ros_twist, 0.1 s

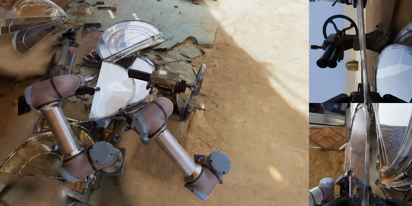R 365 313 254, 65 72 -24, -16 -17 -97, 12. L 552 536 241, 28 -96 -7, -2 7 -100, 6. Camera -185 34 1357, 50 2 -87, 8 -100 2

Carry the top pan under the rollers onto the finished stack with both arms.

right_twist: {linear: {x: -0.017, y: 0.124, z: 0.010}, angular: {x: 0.00, y: 0.00, z: 0.37}}
right_gripper: {position: 0.000}
left_twist: {linear: {x: -0.101, y: 0.186, z: 0.012}, angular: {x: 0.00, y: -0.01, z: 0.35}}
left_gripper: {position: 0.000}
